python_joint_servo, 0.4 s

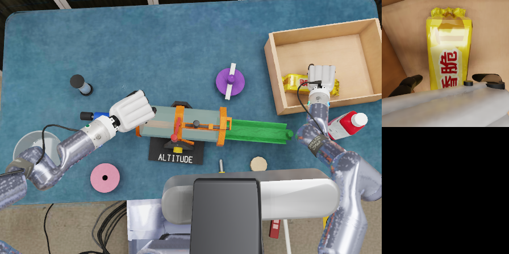R joints 58 -84 -2 -58 -2 39 -48, 540 -422 46, 4 0 -100, 99 -13 4, 79, tips -32 58 154, -33 147 149, -39 82 102, -49 85 83, -67 89 77. L joints -64 -47 -6 -108 84 30 24, 416 144 225, 1 0 -100, 40 -92 0, 22, tips 38 82 140, 43 120 138, 48 81 97, 58 84 76, 74 85 68. Camera 220 1 1124, 17 0 -99, -3 -100 0
right.servo_j([1.011, -1.474, -0.039, -1.004, -0.037, 0.687, -0.845])
right.gripper.move(0.079)
right.move_thumb(-0.032, 0.058, 0.154)
right.move_index(-0.033, 0.147, 0.149)
right.move_middle(-0.039, 0.082, 0.102)
right.move_ring(-0.049, 0.085, 0.083)
right.move_little(-0.067, 0.089, 0.077)
left.servo_j([-1.122, -0.819, -0.107, -1.892, 1.471, 0.522, 0.415])
left.gripper.move(0.022)
left.move_thumb(0.038, 0.082, 0.140)
left.move_index(0.043, 0.120, 0.138)
left.move_middle(0.048, 0.081, 0.097)
left.move_ring(0.058, 0.084, 0.076)
left.move_little(0.074, 0.085, 0.068)

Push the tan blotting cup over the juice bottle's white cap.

right.servo_j([1.065, -1.309, -0.041, -1.199, 0.035, 0.711, -0.890])
right.gripper.move(0.085)
right.move_thumb(-0.032, 0.059, 0.154)
right.move_index(-0.033, 0.146, 0.149)
left.gripper.move(0.009)
left.move_index(0.043, 0.120, 0.137)
